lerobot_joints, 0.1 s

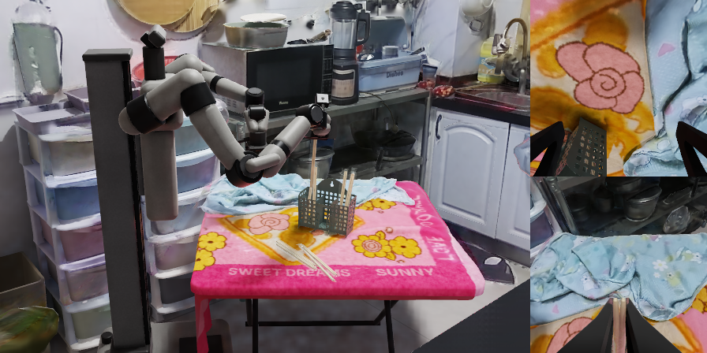R joints -29 13 -29 -108 12 48 -57, 491 130 323, 4 89 -45, 99 -9 -9, 9. L joints -27 79 -37 -137 -37 -44 -76, 303 180 189, -1 1 -100, -1 100 1, 89. Camera 37 -1744 871, 14 93 -34, 99 -15 0
{"right_j1.pos": -28.8, "right_j2.pos": 12.8, "right_j3.pos": -29.2, "right_j4.pos": -108.4, "right_j5.pos": 11.6, "right_j6.pos": 47.7, "right_j7.pos": -56.8, "right_grip.pos": 10, "left_j1.pos": -26.7, "left_j2.pos": 78.8, "left_j3.pos": -37.0, "left_j4.pos": -136.8, "left_j5.pos": -36.7, "left_j6.pos": -44.4, "left_j7.pos": -75.6, "left_grip.pos": 99}

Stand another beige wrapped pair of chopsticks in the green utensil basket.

{"right_j1.pos": -27.7, "right_j2.pos": 11.8, "right_j3.pos": -29.0, "right_j4.pos": -108.2, "right_j5.pos": 12.0, "right_j6.pos": 48.3, "right_j7.pos": -55.5, "right_grip.pos": 0, "left_j1.pos": -26.7, "left_j2.pos": 78.8, "left_j3.pos": -37.0, "left_j4.pos": -136.8, "left_j5.pos": -36.7, "left_j6.pos": -44.4, "left_j7.pos": -75.6, "left_grip.pos": 99}
